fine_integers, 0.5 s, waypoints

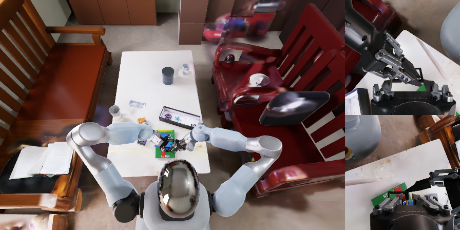R 368 5 208, 0 56 -83, 38 76 52, 20. L 385 -4 213, 0 -57 -82, -66 62 -43, 67. Camera -90 32 1383, 53 -3 -85, -3 -100 2
36799,454,20797,-5589,-28405,-8753,2000,38453,-443,21321,9876,-26347,8208,6670

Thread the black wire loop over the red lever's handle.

37010,-3405,25065,-5846,-28280,-8961,2172,38452,-445,21323,9869,-26348,8210,2539
